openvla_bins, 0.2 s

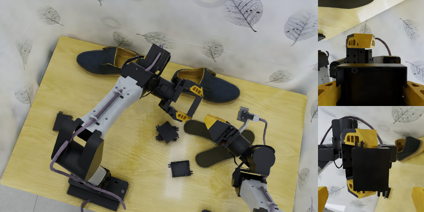R 148 38 866, -73 -67 13, 20 -2 98, 89. L 103 -1 875, 85 44 28, 49 -87 -11, 64. Camera 1051, 0 -29 -96

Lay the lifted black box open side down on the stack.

128 128 128 128 128 128 242 128 128 128 128 128 128 63
